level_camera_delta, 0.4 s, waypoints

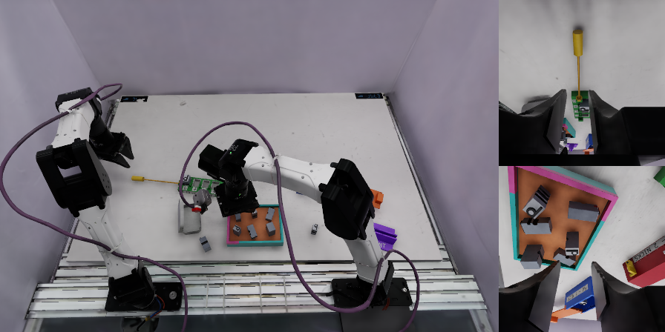R -22 779 397, -8 100 -1, -33 -2 94, 39. L -402 765 548, 0 100 1, 17 0 98, 30. Camera 881, -2 83 56, 100 2 0

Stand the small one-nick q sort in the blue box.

R512510497500499491499 L500500500500500500501
